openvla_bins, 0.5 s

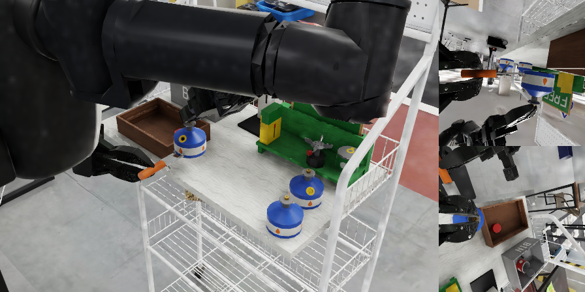R -63 -60 1021, -36 23 91, 87 -27 41, 9. L -145 48 973, 95 21 -23, 9 -90 -44, 17. Camera 720, 0 -82 -57

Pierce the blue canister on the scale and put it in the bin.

126 92 150 127 126 128 0 128 128 128 128 128 128 0
